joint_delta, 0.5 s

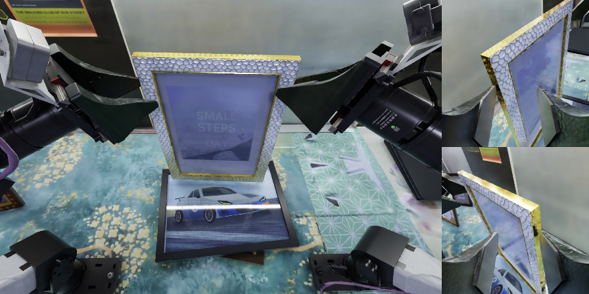R joints 40 30 41 -3 -5 11, 187 -120 360, 69 71 14, 72 -67 -18, 51. L joints -28 32 33 12 29 4, 199 114 341, 53 -83 19, -81 -56 -16, 51. Camera -79 -3 548, 63 -2 -78, -2 -100 1

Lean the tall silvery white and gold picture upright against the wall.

R347660570688254550499 L539647574670565481499
